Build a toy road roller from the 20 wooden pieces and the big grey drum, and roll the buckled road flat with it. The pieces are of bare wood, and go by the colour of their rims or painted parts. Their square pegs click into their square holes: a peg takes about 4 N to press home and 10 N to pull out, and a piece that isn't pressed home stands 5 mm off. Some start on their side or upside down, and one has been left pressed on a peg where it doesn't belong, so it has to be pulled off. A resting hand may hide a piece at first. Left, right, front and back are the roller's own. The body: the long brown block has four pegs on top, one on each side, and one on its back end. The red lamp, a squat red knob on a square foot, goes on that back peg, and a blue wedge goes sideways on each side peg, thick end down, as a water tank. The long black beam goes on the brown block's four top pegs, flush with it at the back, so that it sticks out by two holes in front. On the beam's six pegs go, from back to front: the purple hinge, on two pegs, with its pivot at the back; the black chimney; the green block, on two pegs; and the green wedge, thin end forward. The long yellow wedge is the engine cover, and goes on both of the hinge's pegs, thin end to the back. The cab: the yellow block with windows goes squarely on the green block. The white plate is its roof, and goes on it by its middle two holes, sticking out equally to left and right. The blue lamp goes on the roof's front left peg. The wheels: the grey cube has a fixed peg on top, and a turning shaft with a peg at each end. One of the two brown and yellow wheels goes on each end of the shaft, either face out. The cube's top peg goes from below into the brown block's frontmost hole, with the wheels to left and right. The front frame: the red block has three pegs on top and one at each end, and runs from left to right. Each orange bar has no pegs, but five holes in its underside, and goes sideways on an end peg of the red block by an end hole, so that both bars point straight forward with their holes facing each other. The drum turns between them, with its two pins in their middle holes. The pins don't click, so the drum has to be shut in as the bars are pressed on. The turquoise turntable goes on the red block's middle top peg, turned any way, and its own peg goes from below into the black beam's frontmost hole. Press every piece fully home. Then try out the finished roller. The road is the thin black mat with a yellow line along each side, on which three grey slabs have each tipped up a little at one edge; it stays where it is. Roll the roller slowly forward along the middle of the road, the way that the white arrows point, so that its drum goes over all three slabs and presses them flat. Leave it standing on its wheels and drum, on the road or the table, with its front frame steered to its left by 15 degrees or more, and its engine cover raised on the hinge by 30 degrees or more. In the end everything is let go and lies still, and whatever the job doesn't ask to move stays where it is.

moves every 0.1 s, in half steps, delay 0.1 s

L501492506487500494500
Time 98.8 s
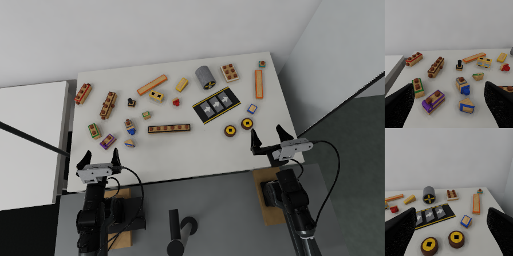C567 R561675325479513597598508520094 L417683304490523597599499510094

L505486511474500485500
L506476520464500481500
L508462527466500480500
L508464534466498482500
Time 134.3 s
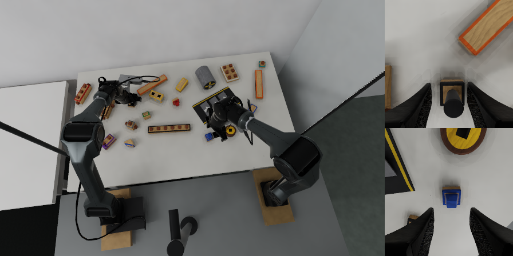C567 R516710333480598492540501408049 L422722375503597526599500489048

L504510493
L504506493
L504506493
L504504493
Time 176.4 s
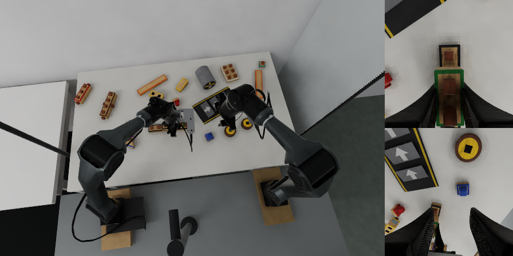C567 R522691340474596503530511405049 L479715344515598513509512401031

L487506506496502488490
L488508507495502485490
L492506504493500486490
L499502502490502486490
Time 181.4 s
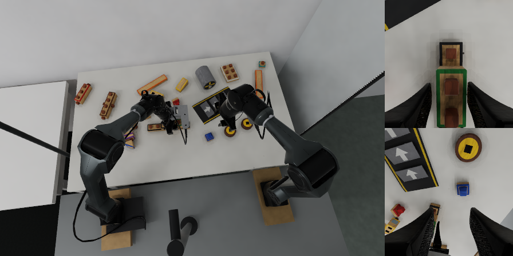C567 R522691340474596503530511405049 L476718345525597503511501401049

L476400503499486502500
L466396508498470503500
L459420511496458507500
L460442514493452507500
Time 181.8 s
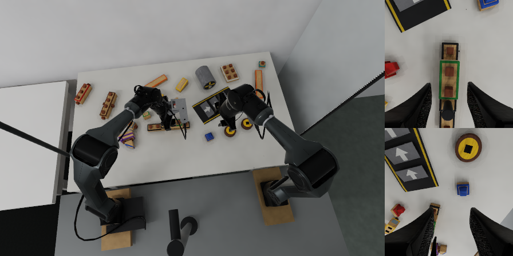C567 R522691340474596503530511405049 L473703345523597504521499402049

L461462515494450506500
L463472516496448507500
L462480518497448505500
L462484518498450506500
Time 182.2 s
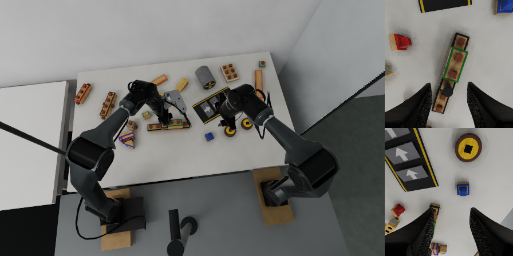C567 R522691340474596503530511405049 L468699346517598505547496412049

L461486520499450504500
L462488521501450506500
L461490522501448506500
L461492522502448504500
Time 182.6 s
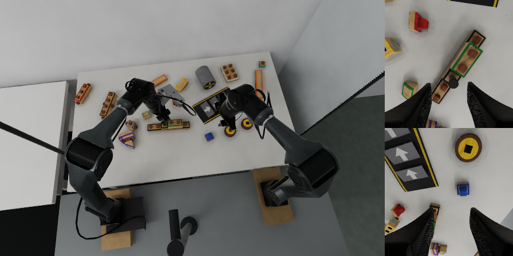C567 R522691340474596503530511405049 L464698348513599507567496426049

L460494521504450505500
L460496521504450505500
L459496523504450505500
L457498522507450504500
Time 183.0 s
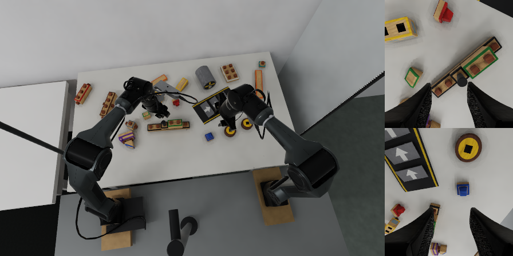C567 R522691340474596503530511405049 L460698350508599510587498450049

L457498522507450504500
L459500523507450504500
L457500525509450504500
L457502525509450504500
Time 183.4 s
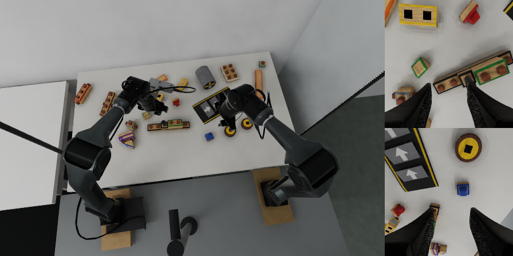C567 R522691340474596503530511405049 L455698352503599512597500476049

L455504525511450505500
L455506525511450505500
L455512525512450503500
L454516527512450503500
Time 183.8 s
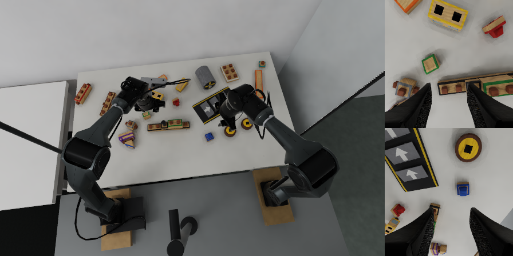C567 R522691340474596503530511405049 L451700354499599515600501501049

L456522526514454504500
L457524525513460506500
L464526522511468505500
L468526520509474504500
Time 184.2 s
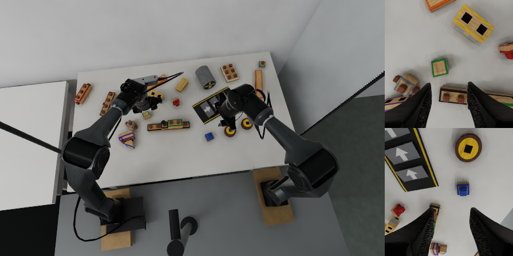C567 R522691340474596503530511405049 L447702356495598519597500526049

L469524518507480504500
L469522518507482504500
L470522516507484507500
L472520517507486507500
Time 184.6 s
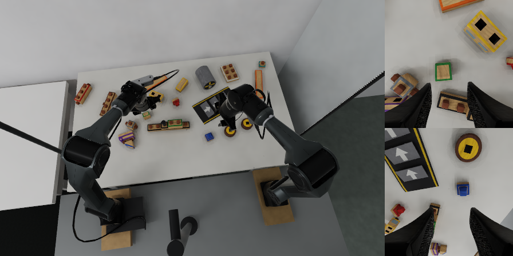C567 R522691340474596503530511405049 L445705357493598520592498538049

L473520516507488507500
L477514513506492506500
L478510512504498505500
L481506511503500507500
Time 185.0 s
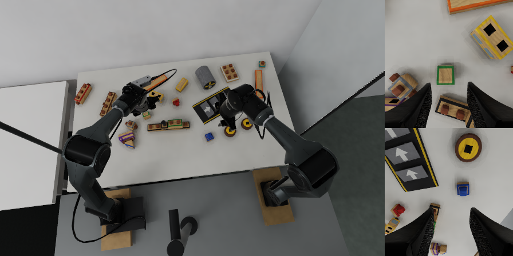C567 R522691340474596503530511405049 L444707357492597521589498545049

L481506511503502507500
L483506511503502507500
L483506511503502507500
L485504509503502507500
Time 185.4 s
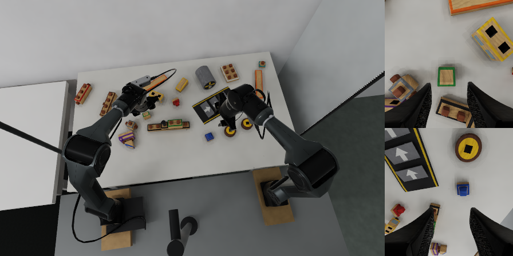C567 R522691340474596503530511405049 L443708358491597522589498545049

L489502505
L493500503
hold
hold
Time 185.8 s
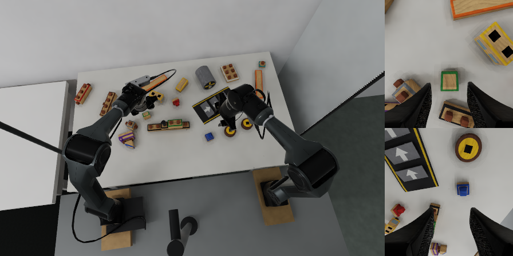C567 R522691340474596503530511405049 L441708359489597523590500545049

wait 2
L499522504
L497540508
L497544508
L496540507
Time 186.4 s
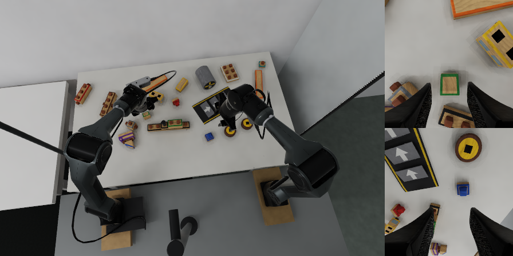C567 R522691340474596503530511405049 L441712359489597523590500545049

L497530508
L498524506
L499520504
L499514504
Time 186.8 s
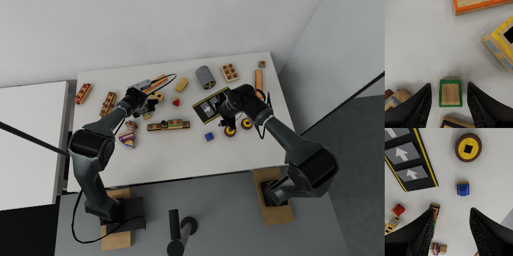C567 R522691340474596503530511405049 L441717360488597523590500544049

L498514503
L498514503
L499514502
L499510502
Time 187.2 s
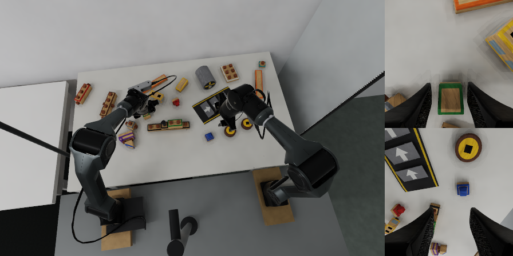C567 R522691340474596503530511405049 L440720361488597523590500544049

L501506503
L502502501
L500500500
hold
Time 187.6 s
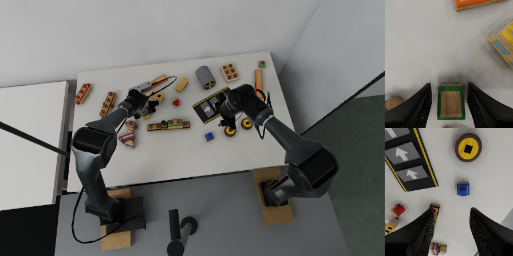C567 R522691340474596503530511405049 L440722361488597523590500544049

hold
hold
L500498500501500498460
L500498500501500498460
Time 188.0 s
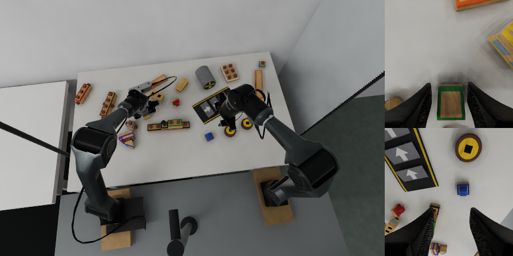C567 R522691340474596503530511405049 L440722361488597523590500544041

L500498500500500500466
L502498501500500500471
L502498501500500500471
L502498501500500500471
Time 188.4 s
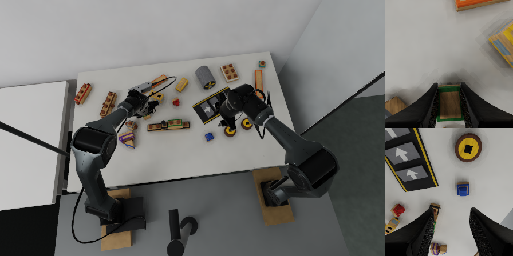C567 R522691340474596503530511405049 L440722361488597523590500544030

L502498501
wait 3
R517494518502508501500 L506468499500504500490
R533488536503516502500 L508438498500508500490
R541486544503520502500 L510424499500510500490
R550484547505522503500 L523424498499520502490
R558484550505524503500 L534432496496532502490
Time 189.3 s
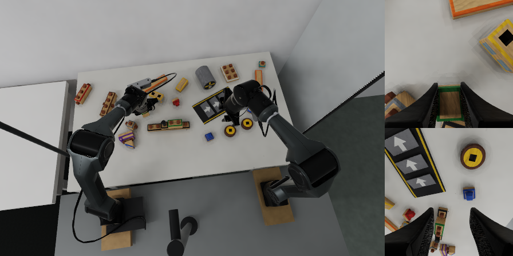C567 R527689345473596507522514403049 L440714361489597523591501541030

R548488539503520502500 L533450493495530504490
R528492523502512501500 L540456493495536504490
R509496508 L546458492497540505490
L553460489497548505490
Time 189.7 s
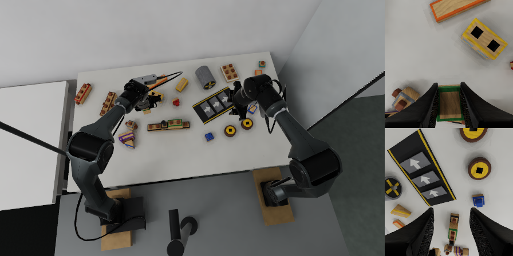C567 R534687351473595512512516402049 L445707361491597522597504525030

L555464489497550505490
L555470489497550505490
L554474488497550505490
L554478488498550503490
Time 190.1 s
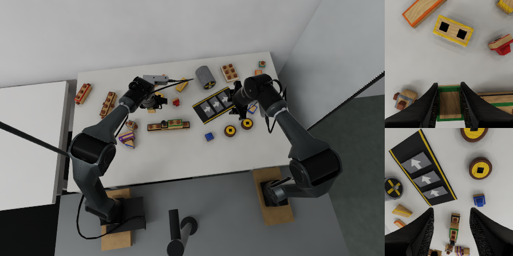C567 R534687351472595512511516402049 L453702359493598521600507498030

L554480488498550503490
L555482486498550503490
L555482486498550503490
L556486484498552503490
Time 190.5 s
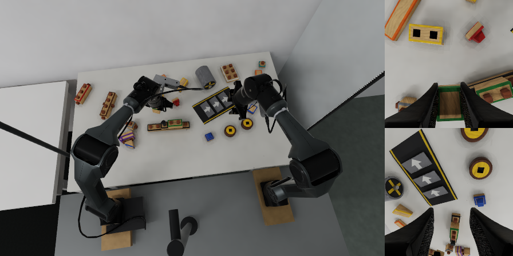C567 R534687351472595513511516402049 L460699358496598521595510471030

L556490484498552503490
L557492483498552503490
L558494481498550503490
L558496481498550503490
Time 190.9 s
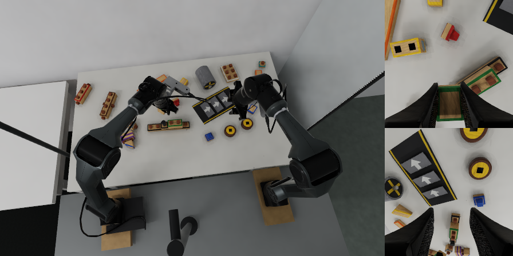C567 R534687351473595512511516402049 L467697356499598521583512446030

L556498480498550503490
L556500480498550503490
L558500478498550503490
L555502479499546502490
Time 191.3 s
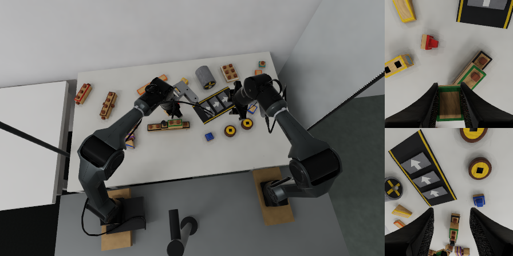C567 R534687351473595512511516402049 L474697353502598519565514425030

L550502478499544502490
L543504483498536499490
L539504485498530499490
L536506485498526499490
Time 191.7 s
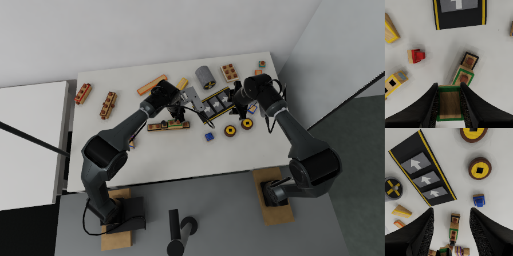C567 R534687351473595512511516402049 L480697351504598518546514413030

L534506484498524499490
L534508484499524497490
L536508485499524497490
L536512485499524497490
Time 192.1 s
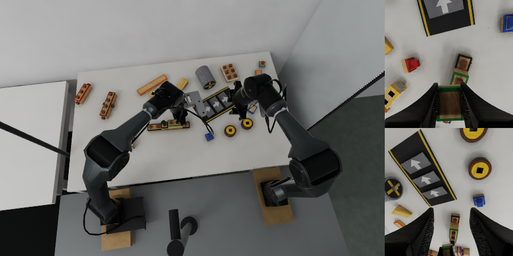C567 R534687351473595512511516402049 L483698349505598517534515407030

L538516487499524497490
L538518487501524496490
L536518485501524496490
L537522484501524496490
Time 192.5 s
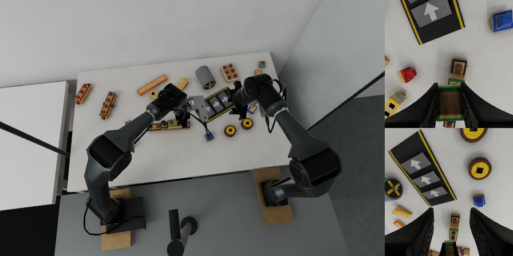C567 R534687351473595512511516402049 L487700348506598517521515403030

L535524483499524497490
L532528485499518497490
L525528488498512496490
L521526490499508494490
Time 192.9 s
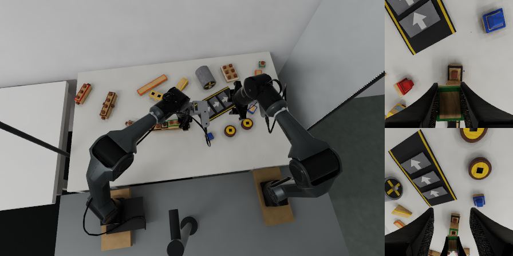C567 R534687351473595512511516402049 L490704346507598516511515402030

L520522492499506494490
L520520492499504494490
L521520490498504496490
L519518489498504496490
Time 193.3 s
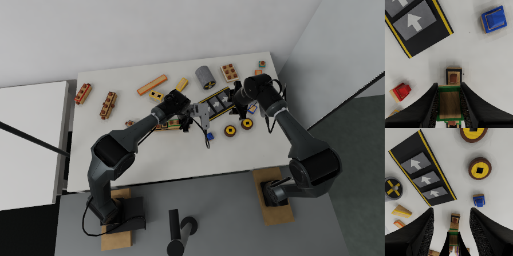C567 R534687351473595512511516402049 L490706346508598516509515402030

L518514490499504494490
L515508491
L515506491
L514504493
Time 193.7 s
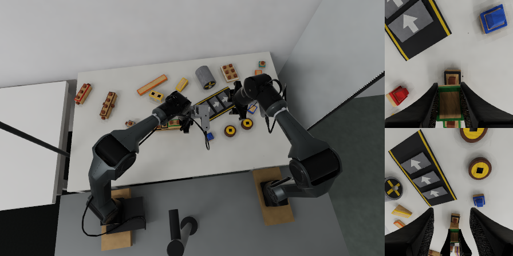C567 R534687351473595512511516402049 L490708346508598516507515401030

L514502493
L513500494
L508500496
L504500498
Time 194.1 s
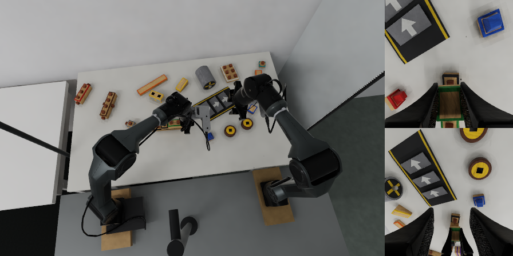C567 R534687351473595512511516402049 L492708345510598515507515401030

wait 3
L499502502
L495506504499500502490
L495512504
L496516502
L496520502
